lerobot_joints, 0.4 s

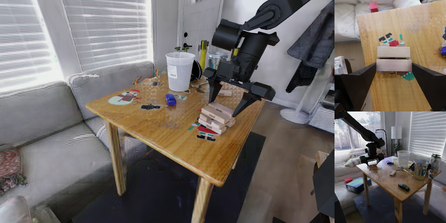R joints 6 111 75 -41 -23 -64, 387 112 48, 15 42 -90, 95 -30 2, 72. Camera 306 515 264, 48 -71 -52, -83 -56 0
{"j1.pos": 6.4, "j2.pos": 111.2, "j3.pos": 74.6, "j4.pos": -40.8, "j5.pos": -23.5, "j6.pos": -63.8, "grip.pos": 84}

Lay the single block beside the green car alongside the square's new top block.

{"j1.pos": 6.3, "j2.pos": 112.0, "j3.pos": 74.5, "j4.pos": -40.4, "j5.pos": -23.4, "j6.pos": -63.7, "grip.pos": 100}
